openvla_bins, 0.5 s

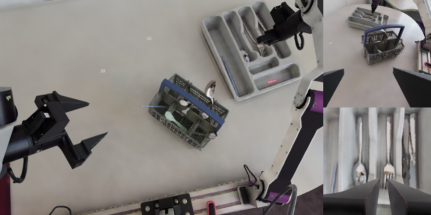R 386 -243 758, -8 5 100, 93 -34 9, 13. L -157 29 476, 59 -21 78, 57 79 -22, 87. Camera 761, 0 -26 -97

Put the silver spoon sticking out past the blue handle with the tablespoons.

114 142 86 120 135 59 86 128 128 128 128 128 128 255
